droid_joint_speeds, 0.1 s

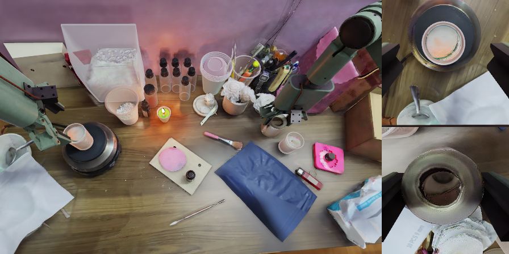R joints 150 -68 -117 -64 48 109 -145, 541 -304 59, -1 0 -100, 7 100 0, 57. L joints 15 56 -23 -101 -82 88 -8, 476 246 197, 5 -13 -99, -94 -35 0, 69. Camera 268 0 626, 42 -7 -91, -5 -100 5

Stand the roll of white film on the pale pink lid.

[0.04, 0.02, 0.03, -0.04, 0.02, 0.07, 0.02, 0.31, 0.00, 0.00, 0.00, 0.00, 0.00, 0.00, 0.00, 0.07]
